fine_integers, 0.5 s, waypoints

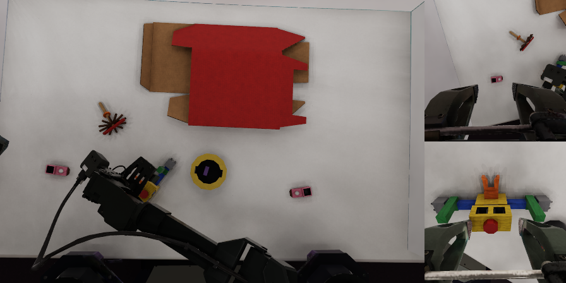R 230 153 86, -14 -18 -97, 78 -63 0, 64. L 340 390 291, 13 -4 -99, -26 -96 1, 52. Camera 298 -4 854, 7 -1 -100, -1 -100 1
22971,15336,8571,27284,13005,-3143,6363,33981,38990,29086,30812,-4112,2032,5249

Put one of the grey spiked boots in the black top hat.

22504,15401,6756,27285,13150,-3014,6502,33980,38993,29084,30816,-4121,2030,5223
